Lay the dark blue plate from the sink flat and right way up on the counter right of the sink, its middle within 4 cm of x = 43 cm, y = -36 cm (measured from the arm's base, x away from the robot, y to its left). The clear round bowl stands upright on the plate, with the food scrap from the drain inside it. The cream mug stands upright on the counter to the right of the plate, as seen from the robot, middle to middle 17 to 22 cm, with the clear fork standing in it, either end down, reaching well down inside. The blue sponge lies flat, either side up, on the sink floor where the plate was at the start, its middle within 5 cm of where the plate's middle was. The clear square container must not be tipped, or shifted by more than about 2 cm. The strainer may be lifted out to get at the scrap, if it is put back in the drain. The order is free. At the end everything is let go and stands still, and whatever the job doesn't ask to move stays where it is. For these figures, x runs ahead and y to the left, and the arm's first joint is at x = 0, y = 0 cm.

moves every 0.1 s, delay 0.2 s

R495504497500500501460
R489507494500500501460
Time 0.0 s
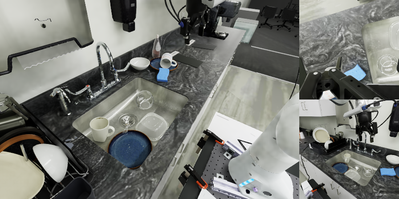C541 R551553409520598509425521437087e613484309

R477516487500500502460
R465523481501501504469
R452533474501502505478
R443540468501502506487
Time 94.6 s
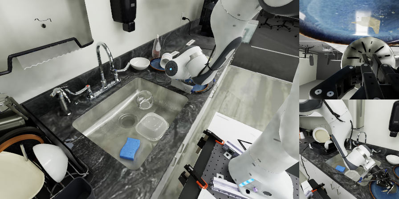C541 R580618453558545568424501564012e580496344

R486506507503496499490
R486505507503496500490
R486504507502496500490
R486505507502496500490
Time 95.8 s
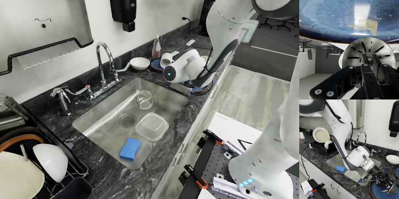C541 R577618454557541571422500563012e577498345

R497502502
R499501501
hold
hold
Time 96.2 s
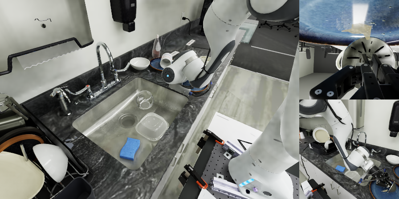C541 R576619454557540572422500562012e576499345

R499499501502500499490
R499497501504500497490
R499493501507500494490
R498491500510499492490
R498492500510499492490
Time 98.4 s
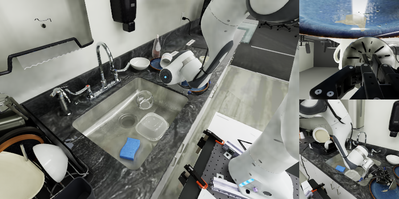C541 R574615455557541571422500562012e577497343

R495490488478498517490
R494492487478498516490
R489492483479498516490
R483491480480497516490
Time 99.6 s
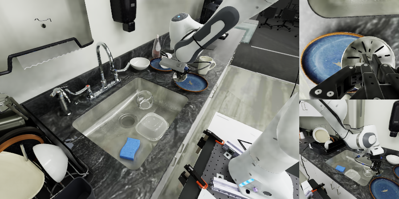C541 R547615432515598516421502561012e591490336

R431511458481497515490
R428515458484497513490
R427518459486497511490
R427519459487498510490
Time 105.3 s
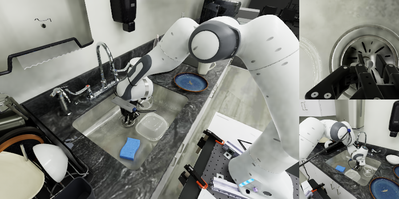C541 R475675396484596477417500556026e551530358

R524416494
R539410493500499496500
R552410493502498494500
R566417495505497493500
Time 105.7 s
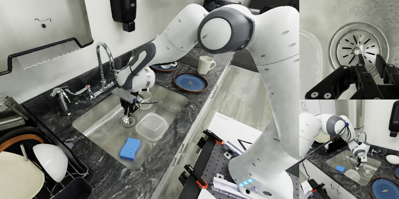C541 R476657400482596478417497556026e557519354

R574424496506497492500
R580432499506497492500
R581437501506497492500
R583445507506489494500
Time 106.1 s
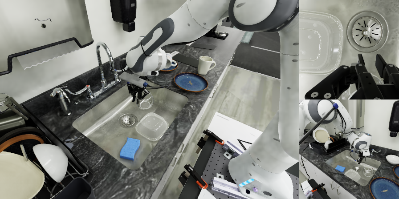C541 R490638405487598483416498554026e567505348

R583451512506480496500
R584460519506472497500
R583467524506468497500
R582473526505467497500
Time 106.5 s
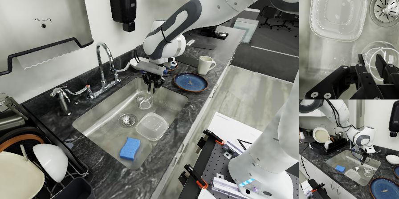C541 R516622413493599490408498539026e582494340

R579476527505466497500
R577478528505466498500
R576478529505465498500
R574485530505469498500
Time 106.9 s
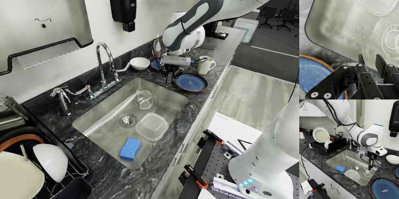C541 R537617424497600495401498511026e590491339

R571491532504473498500
R561501528503482499500
R550507527502489499500
R534511521502494499500
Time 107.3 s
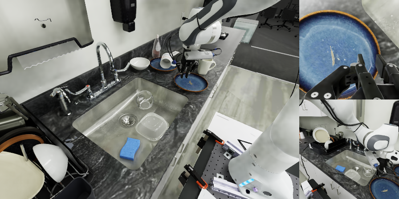C541 R560614436499600498402499481026e595490339

R520512517501497499500
R506507511
R498503508
R495499505
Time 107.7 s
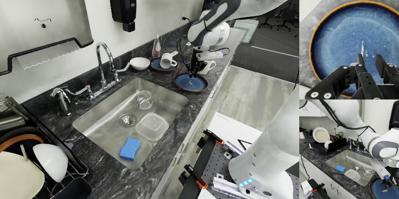C541 R574618442501600499403500475026e597491342

R495497504
R495496503
R495496503
R495497502
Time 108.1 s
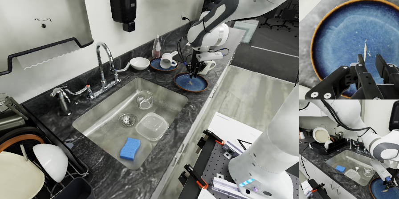C541 R574618443501600499403501475026e596491343

R495497502
R496498501
R496498501
R496498501
R496498501
R496498501
R496498500
R497499500
hold
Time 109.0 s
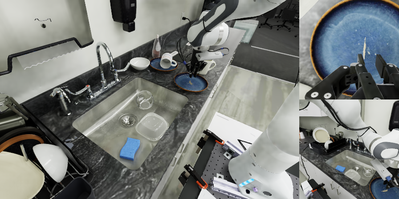C541 R573617444500600499403500475026e596491343

hold
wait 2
R500505500
R501511500
R501520500
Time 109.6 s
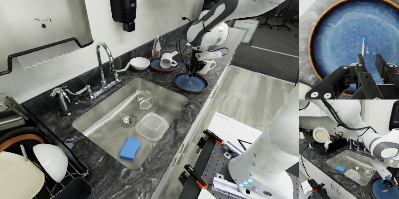C541 R573617444500600500403500475026e596492344

R502525499
R502525499
R502523498
R502519498
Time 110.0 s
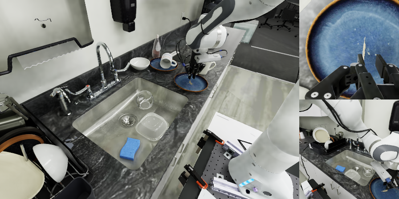C541 R573622444500600500403500475026e595493346

R502515498
R502513497
R501509497
R501508497
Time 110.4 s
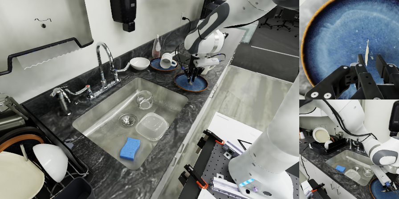C541 R573627445501600500403501475026e593495349

R501509496
R501510496
R501509496
R501506496
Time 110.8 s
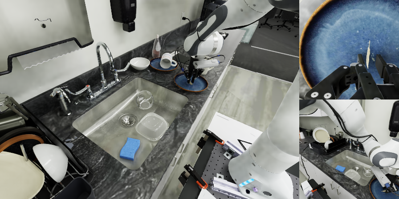C541 R573629445501600500403501475026e592495350

R501504496
R500502496
R500502496
R500502496
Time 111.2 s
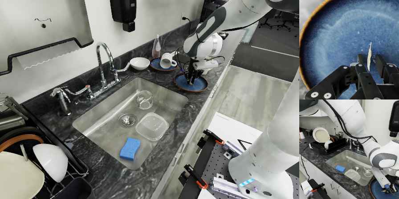C541 R574631445501600500403501475026e592496350

R500502496
R500502496
R500502496
R500501497
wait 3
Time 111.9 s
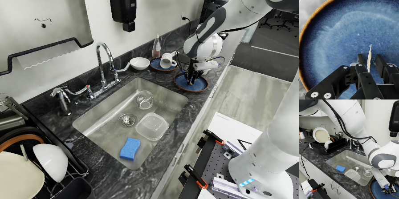C541 R574631444501600500403501475026e592496351

hold
hold
hold
hold
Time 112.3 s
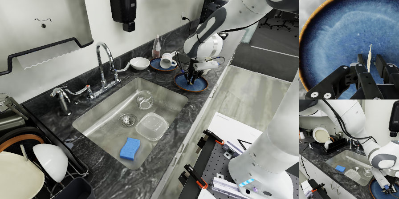C541 R574631444500600500403500475026e592496351

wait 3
R500499499500500500474
R500499499500500500474
R500499500500500500476
R501499500500500500486
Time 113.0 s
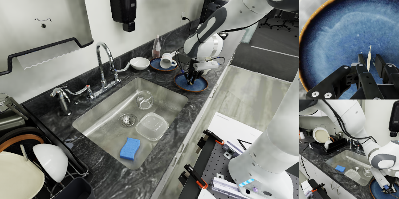C541 R573631444500600500403500475014e592496350

R501499501500500500495
hold
hold
hold
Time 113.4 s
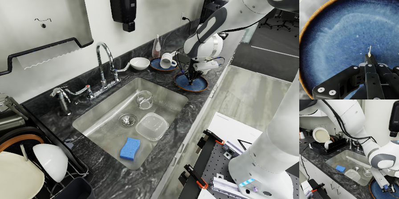C541 R574631444500600500403500475002e593495350

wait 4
R499494501
R498489501
R494479499
R491471496
R488465493
R486462491
R488467492
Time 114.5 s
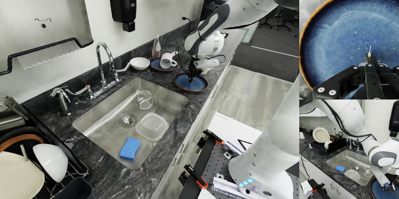C541 R572627444499600501403499474002e594494348

R491474493499501497498
R495485495499502497498
R498493497499502497498
R500498498499502497498
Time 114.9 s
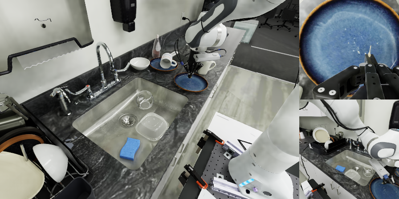C541 R568617442497600501404498473002e596491342

R501500498499502497498
R501500498499502497498
R501500498499502497498
R501500498499502497498
R501500498499502497498
R501500498499501497498
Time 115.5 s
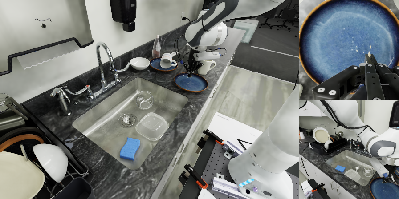C541 R568616442498600501404498473002e596491342

hold
hold
R501499501
R501499502
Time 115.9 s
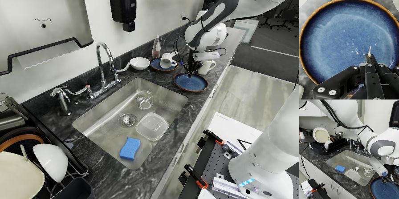C541 R568616441500600501403500474002e596491341

R501499502
R500499502
R500499502
R494499500
R487499499500501500498
R472498495500502500498
R459498492500503500498
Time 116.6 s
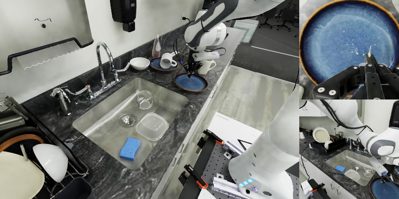C541 R567616441500600500403500474002e595491341

R441498487499503500498
R430498484499504500498
R422500483500504499498
R419502484500504499498
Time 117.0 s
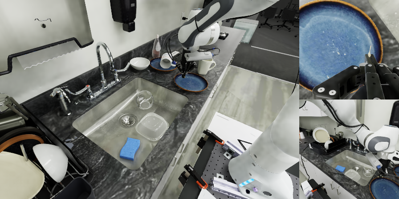C541 R555615437499600500403499477002e593491340

R418509486500505499498
R418516488499505499498
R422528490499505499498
R425538492499504499498
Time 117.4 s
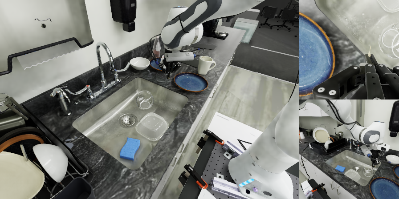C541 R527614429499600501402499482002e585493340

R437545495
R447549499
R461543504
R471536507
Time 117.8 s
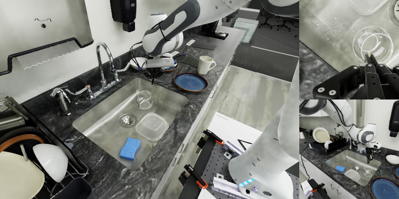C541 R507623423501600500401501484002e576498344

R481524509
R487515508
R490509507
R492507506
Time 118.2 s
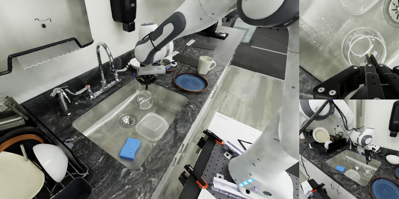C541 R502630423502600499401502484002e570503347

R493507505
R493508504
R494508504
R494508503
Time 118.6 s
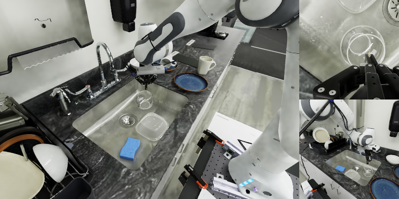C541 R502630424501600500401501485002e570504348

R494507503
R494507503
R495506502
R496505502
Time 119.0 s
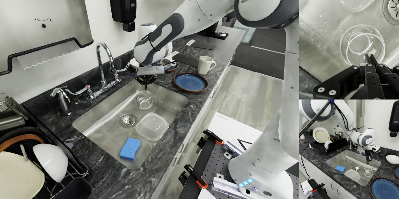C541 R501630424501600500401501485002e569504348

R496504501
R496504501
R496504501
R496504501
R496504501
R496504501
R497503501
R498502501
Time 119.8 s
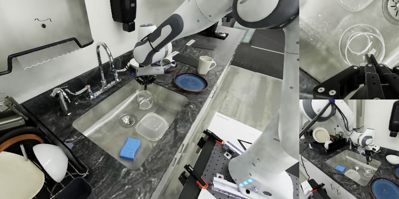C541 R501631425501600500401501485002e569504348

hold
hold
hold
hold
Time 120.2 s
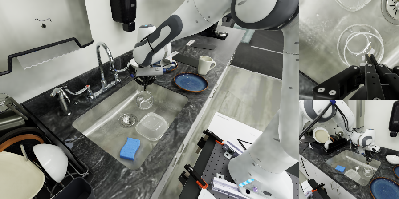C541 R500632425500600500401500485002e568505349

hold
hold
hold
hold
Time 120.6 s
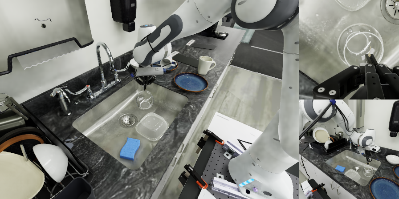C541 R500632425500600500401500486002e568506349

R500506501
R500512502
R500526504
R500537505
R500531505
R499532504
R498528503
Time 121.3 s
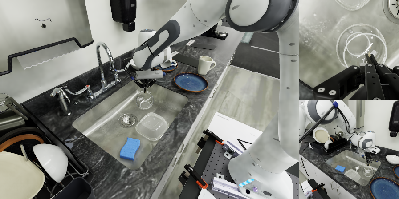C541 R500638425500600500401500486002e567508351

R498525503
R499522502
R499519502
R499515502
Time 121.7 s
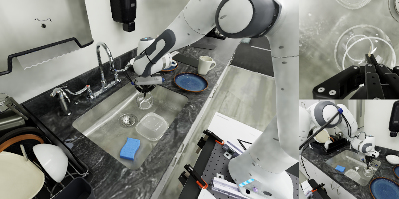C541 R500648426500600500401500486002e563512354

R499512502
R499509502
R499508501
R499508501
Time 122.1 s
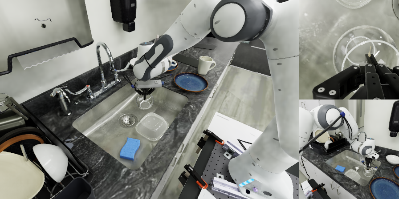C541 R500652426500600500401500486002e562515356

R499509501
R500509501
R500506501
R500503501
